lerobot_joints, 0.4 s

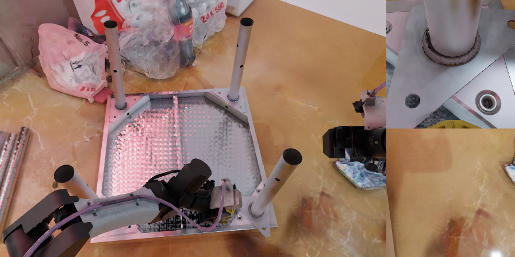R joints -14 78 99 -84 -6 -11, 276 -359 304, 45 0 -89, -1 -100 -1, 94. L joints -54 104 57 5 31 23, 199 -106 90, -4 -82 -57, -100 3 3, 0. Camera -17 -5 831, 54 0 -84, 0 -100 0
{"right_j1.pos": -13.6, "right_j2.pos": 78.3, "right_j3.pos": 98.8, "right_j4.pos": -84.3, "right_j5.pos": -6.5, "right_j6.pos": -11.4, "right_grip.pos": 100, "left_j1.pos": -53.6, "left_j2.pos": 103.8, "left_j3.pos": 56.6, "left_j4.pos": 5.3, "left_j5.pos": 31.2, "left_j6.pos": 22.9, "left_grip.pos": 0}

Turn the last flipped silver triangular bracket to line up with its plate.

{"right_j1.pos": -13.6, "right_j2.pos": 78.3, "right_j3.pos": 98.8, "right_j4.pos": -84.3, "right_j5.pos": -6.5, "right_j6.pos": -11.4, "right_grip.pos": 100, "left_j1.pos": -52.9, "left_j2.pos": 107.0, "left_j3.pos": 57.4, "left_j4.pos": 7.4, "left_j5.pos": 31.4, "left_j6.pos": 24.5, "left_grip.pos": 0}
